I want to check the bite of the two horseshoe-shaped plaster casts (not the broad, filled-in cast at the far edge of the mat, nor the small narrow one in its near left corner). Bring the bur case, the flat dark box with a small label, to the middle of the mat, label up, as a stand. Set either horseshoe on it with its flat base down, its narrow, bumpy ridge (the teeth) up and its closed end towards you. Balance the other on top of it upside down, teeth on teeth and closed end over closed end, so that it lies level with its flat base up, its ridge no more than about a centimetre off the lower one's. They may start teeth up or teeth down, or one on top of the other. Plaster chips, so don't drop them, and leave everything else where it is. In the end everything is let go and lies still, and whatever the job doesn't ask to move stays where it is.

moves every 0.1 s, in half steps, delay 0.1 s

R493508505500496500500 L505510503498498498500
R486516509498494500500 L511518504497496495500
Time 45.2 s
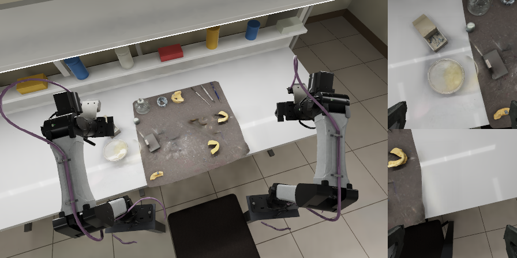C561 R586675360496589546600502505089 L408673347495588547600502508090

R466536525496486499500 L526544512492490490500
R447552540495476497500 L541562521488484487500
R429574556495468497500 L555586530485478485500
R422584567495464497500 L558598537481470484500
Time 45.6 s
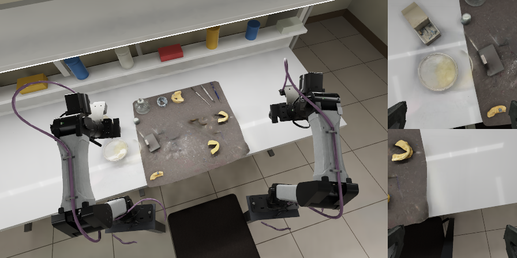C561 R579683363491591540599503516089 L415683348499592540599497511090

R419584573497462497500 L559604541481464486500
R416582578499460496500 L558604543482460488500
R414582578501460496500 L560602544486460491500
R412584575501458496500 L560602544485458493500
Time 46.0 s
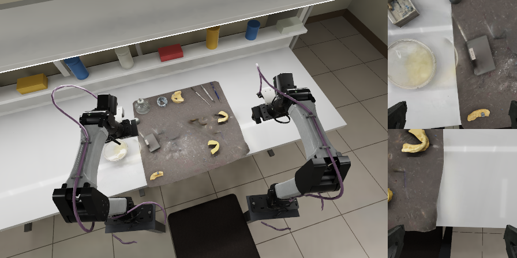C561 R566698373486594531594503535089 L426702353500597526597493524090

R410586575498458498500 L560602544486458497500
R409586573498456498500 L560604544485458501500
R404582576498454500500 L555598538489460504500
R401572579502454502500 L548590533491464504500
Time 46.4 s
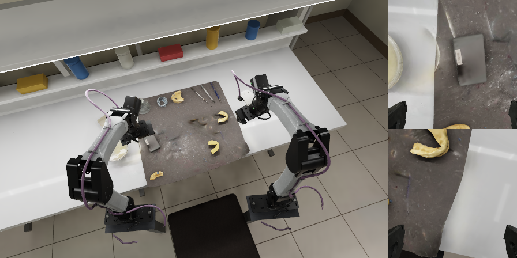C561 R553716382483596520585503553089 L437719358498599515592496540090

R406562574503456503500 L532564523495470505500
R415560562502460502500 L521544517497476505500
R435542543501468504500 L508520510499484504500
R451526530501476504500 L501508506499490504500
